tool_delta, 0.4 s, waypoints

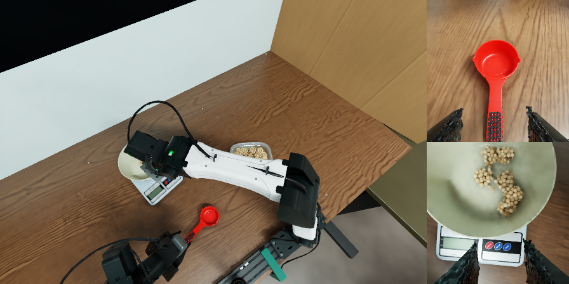R -175 592 227, -41 85 32, 61 0 79, 31. L -88 655 3, 58 57 57, 71 -2 -70, 37. Camera 771, 1 89 45, 100 -1 0

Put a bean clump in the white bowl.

done
